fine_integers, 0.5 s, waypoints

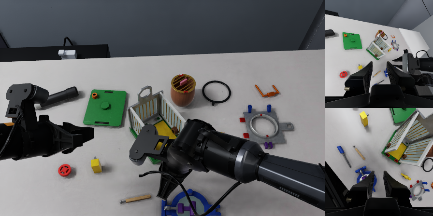R 257 -23 125, 26 13 -96, 85 -50 16, 25. L 290 160 237, 48 -60 -64, -39 -80 46, 37. Camera -8 16 719, 59 -4 -81, -6 -100 0
25707,-2281,12534,26661,15641,4584,2481,29015,16043,23713,23856,-3096,8128,3717

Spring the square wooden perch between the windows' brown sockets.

22608,-621,9609,23333,20499,1555,2508,29014,16039,23714,23855,-3098,8128,3758
